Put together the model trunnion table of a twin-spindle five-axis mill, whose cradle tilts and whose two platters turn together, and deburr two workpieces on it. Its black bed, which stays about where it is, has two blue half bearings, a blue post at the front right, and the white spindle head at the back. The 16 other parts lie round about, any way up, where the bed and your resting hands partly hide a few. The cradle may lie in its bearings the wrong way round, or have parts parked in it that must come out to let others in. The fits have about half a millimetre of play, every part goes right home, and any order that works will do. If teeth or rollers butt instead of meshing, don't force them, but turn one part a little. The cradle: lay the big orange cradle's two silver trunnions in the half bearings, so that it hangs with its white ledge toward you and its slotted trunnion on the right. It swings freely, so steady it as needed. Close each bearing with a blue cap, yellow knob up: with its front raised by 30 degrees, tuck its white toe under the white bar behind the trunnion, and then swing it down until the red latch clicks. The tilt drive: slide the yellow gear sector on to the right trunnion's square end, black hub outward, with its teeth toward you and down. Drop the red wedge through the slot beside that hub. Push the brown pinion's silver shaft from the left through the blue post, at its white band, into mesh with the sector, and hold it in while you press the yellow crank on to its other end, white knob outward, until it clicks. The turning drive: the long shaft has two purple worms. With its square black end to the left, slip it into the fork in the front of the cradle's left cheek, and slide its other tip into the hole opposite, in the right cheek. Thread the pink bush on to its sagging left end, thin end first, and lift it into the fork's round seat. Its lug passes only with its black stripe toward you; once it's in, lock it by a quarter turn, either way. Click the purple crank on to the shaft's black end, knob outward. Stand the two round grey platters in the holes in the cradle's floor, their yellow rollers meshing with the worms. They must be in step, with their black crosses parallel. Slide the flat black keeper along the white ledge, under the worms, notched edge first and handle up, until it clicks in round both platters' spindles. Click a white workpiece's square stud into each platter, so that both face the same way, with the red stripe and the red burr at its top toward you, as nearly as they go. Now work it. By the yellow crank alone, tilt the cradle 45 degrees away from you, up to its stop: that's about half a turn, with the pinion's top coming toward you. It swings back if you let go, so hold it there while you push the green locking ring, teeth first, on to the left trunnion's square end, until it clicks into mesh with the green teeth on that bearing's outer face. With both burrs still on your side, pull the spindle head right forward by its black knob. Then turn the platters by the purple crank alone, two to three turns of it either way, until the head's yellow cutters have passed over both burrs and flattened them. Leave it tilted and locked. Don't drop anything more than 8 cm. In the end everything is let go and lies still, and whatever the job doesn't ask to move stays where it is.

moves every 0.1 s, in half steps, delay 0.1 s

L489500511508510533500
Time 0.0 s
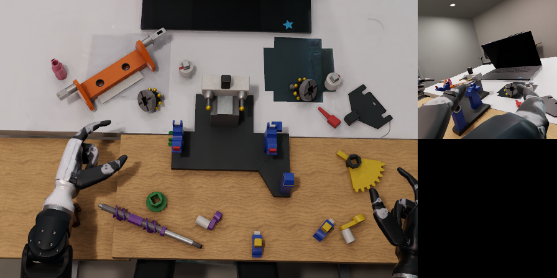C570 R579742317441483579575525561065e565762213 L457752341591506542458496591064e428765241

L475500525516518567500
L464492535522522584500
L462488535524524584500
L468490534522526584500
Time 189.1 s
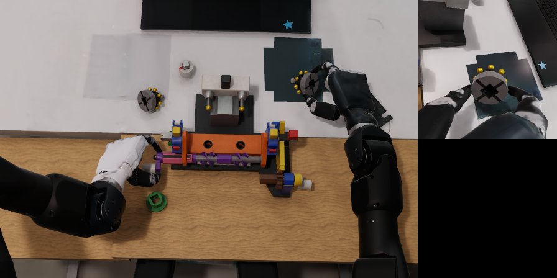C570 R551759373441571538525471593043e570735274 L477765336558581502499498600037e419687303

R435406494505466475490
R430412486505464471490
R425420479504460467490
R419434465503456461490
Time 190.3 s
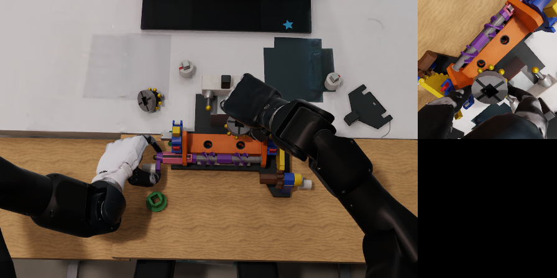C570 R516748345505600504431501572043e573717285 L477765336558581502499498600037e419687303

R507540493502494486490
R504522502
R500512500e504492502
Re504488503
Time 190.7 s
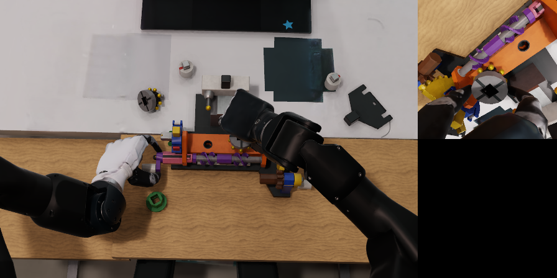C570 R517754343514599505428507569043e574716285 L477765336558581502499498600037e419687303

hold
R502494504
R500494504
R500496502
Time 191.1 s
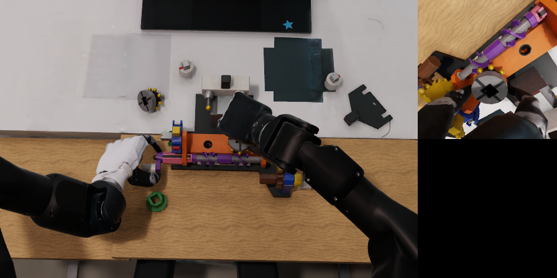C570 R517755343515599505428508568043e574715285 L477765336558581502499498600037e419687303

hold
hold
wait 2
R504500502502502500490
R504500503504502498490
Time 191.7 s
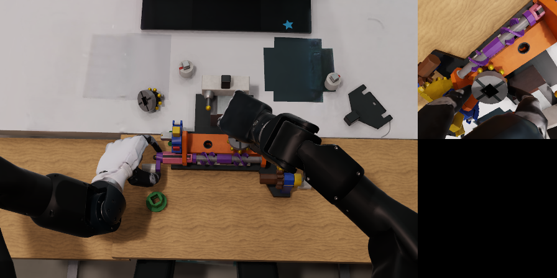C570 R517754343515599505428507569043e575715285 L477765336558581502499498600037e419687303

R504500503
Re506492501
Re506492501
hold
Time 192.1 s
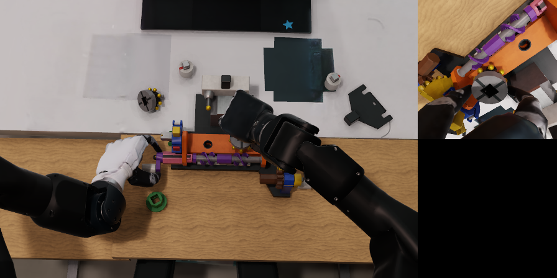C570 R518755343516598506429508570043e575714285 L477765336558581502499498600037e419687303

hold
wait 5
R500504498502500500490
R502506498
R502510498
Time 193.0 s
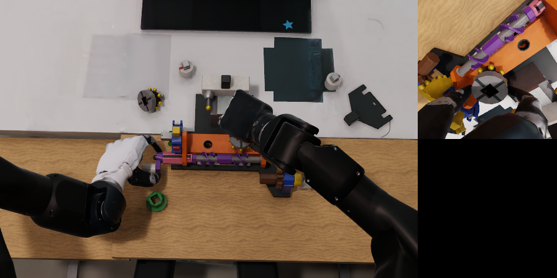C570 R517754343516598507428506569043e575714285 L477765336558581502499498600037e419687303

R504516500
R502520498e506490501
R500522498e506488503
R506516497
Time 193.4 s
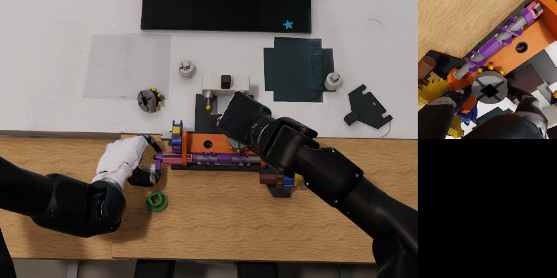C570 R516755344515599509428505569043e576714285 L477765336558581502499498600037e419687303

R508512497
R508512497
R508514497
R508514497
R508512497
R508512497
R506512497
R508512497
R508506497
R510500497
R508496497
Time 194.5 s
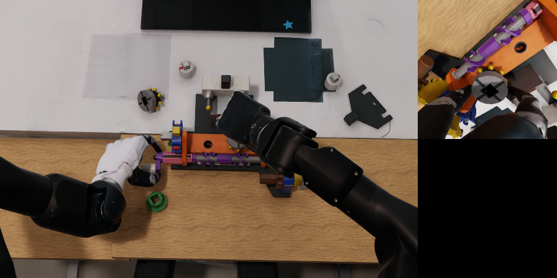C570 R516755344515598509428505569043e576712286 L477765336558581502499498600037e419687303

R510492497500500498490
R508492499
R506490499e509480505
R502496500e507482505
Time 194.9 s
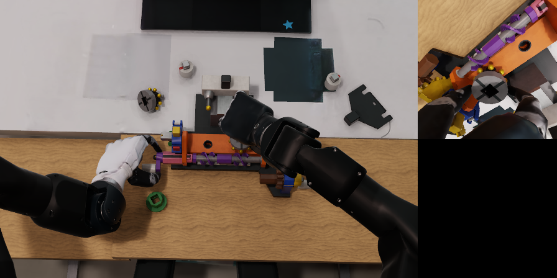C570 R518755343515598508428506569043e577711286 L477765336558581502499498600037e419687303

R500498504
R498504502
R498508502
R498512502
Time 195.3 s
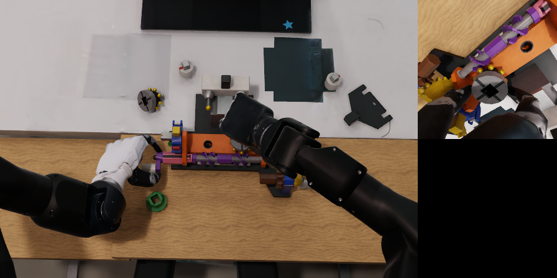C570 R518755343516598508428506569043e578710286 L477765336558581502499498600037e419687303

R498516502
R498512498
R500508498e500496502
R500506498e500494502
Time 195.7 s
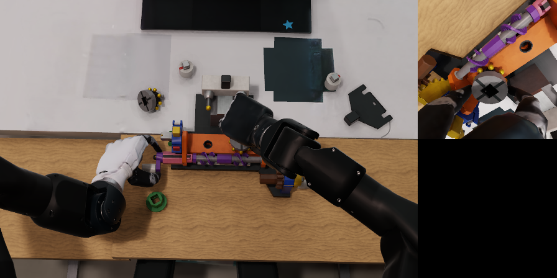C570 R518757343516598509428505569043e577710286 L477765336558581502499498600037e419687303

R500504496
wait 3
R500506500
R500512500
R500514500498502500490
